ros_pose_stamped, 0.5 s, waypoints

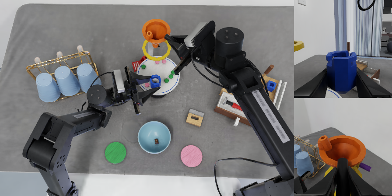R 425 -47 350, 60 74 -32, 78 -63 1, 15. L 353 3 215, 26 -95 15, -96 -27 -2, 34. Camera -2 2 976, 37 3 -93, 2 -100 -2
right_pose: {position: {x: 0.4253, y: -0.0474, z: 0.3499}, orientation: {x: -0.731, y: -0.351, z: -0.529, w: 0.249}}
right_gripper: {position: 0.0145}
left_pose: {position: {x: 0.3526, y: 0.0034, z: 0.2152}, orientation: {x: 0.516, y: -0.399, z: 0.607, w: 0.454}}
left_gripper: {position: 0.0339}

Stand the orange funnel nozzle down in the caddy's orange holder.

right_pose: {position: {x: 0.3457, y: -0.0495, z: 0.3498}, orientation: {x: -0.713, y: -0.401, z: -0.503, w: 0.281}}
right_gripper: {position: 0.0000}
left_pose: {position: {x: 0.3529, y: 0.0033, z: 0.2149}, orientation: {x: 0.517, y: -0.398, z: 0.606, w: 0.455}}
left_gripper: {position: 0.0000}
